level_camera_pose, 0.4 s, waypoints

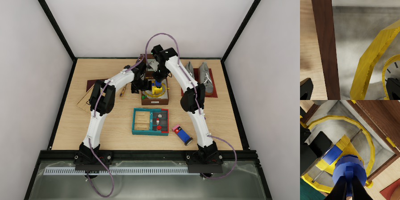R 60 811 618, -12 98 13, 69 -1 72, 7. L -30 917 605, 32 94 9, 95 -32 0, 89. Camera 961, 1 86 50, 100 -1 0
R515703404488598513569499572007 L492729401532594509595468500089

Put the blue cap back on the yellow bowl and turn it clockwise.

R515701402487599511569501573000 L492729402532594509595468499089
